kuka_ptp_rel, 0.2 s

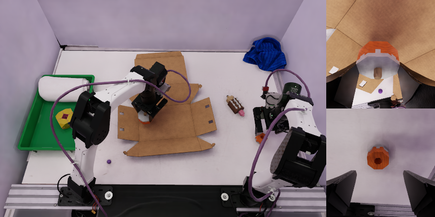R joints -22 85 58 -51 -7 -28, 247 -405 72, 25 3 -97, 10 -100 -1, 80. L joints -35 119 99 -63 -1 3, 324 90 66, 10 -6 -99, -61 -79 -2, 62. Camera -178 9 943, 52 1 -85, 1 -100 0

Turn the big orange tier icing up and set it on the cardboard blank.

R: GRIP(80.5)
L: PTP_REL {A1 -0.29, A2 0.01, A3 -2.39, A4 2.53, A5 -0.04, A6 -0.30}
L: GRIP(21.7)
